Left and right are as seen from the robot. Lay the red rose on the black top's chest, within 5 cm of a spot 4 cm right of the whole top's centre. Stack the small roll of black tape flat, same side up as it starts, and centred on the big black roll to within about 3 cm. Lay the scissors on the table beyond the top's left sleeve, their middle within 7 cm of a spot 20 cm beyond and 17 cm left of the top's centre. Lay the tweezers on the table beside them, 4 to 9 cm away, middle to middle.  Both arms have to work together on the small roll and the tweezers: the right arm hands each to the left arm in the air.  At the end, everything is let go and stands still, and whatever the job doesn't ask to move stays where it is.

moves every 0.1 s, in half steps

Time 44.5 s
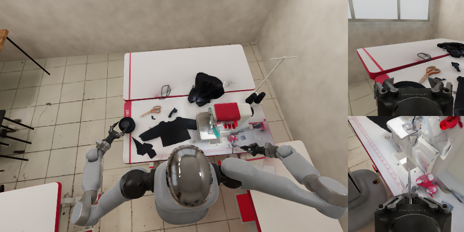C567 R613802314441575529543499590007e641673238 L398789359549525584586498450082e384735215

R433496467503498508494 L542498495497520510494
R432496471503498508494 L550498492495526510494
R428498478503498508494e497486508 L553496490495528512492
R428500482501498508494e501488514 L552496492495526512495
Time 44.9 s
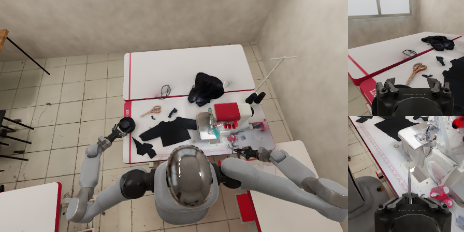C567 R599801309437571530542499591007e640670237 L408787357561531573576503435074e379730219

R426502484501498508494 L554498492495526512493
R425502490503498508494 L553498490495528512495
R425506488501498508494 L552496492495528512493
R425506492501498508494 L552498492495526512500
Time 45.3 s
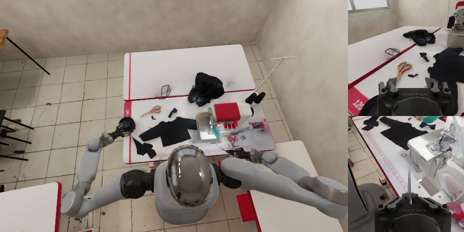C567 R585801308433568531541499591007e641671239 L419787355570539559562506422067e374725226

R425506494503496508494 L551498490497526512494
R425506496502496506494 L553498490495528512500
R426506498500498506494e513514537 L551498490495528512493
R424504498503496508494e515516543 L551496490495528512495e480470550
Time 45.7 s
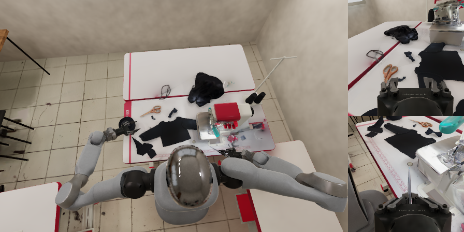C567 R571803308430564531539499592007e643674244 L430786353577547543545508411060e369718235

R425508496500494506494 L551500488495526512493
R428508500500496504494 L550496492497526512495
R426506502 L549498490495528512493
R424506502500496504494 L549498490495528512495
